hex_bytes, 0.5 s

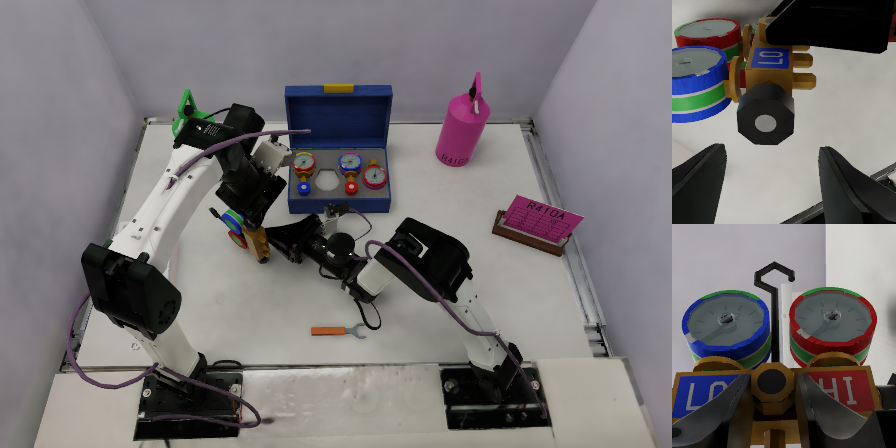R -144 852 496, -79 0 61, 0 100 1, 22. L -171 732 473, 17 96 21, 77 0 -64, 47. Camera 939, 0 85 52, 100 0 0

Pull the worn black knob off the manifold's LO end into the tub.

809801805800800800FFF8387D28D97CD8698517E1
